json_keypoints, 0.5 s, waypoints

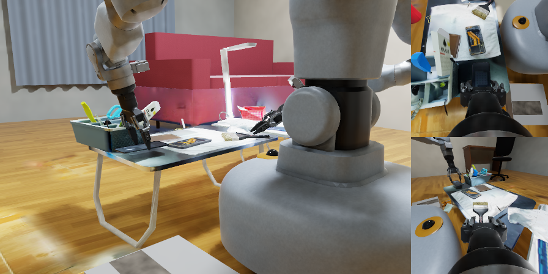R 373 -124 31, 48 67 -56, 81 -58 0, 47. L 430 323 32, -1 -30 -96, -100 2 0, 72. Camera -443 828 259, 74 -64 -20, -66 -76 0
{"right": {"points": [314.7, -204.8, 97.6, 345.3, -104.4, 30.5, 399.8, -143.4, 30.5]}, "left": {"points": [431.0, 357.9, 146.8, 384.0, 323.3, 32.3, 476.1, 321.7, 32.0]}}

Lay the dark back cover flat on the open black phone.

{"right": {"points": [314.8, -204.9, 97.7, 345.6, -104.7, 30.6, 399.4, -143.2, 30.4]}, "left": {"points": [426.7, 332.2, 156.2, 387.1, 297.3, 41.6, 465.5, 296.0, 41.7]}}
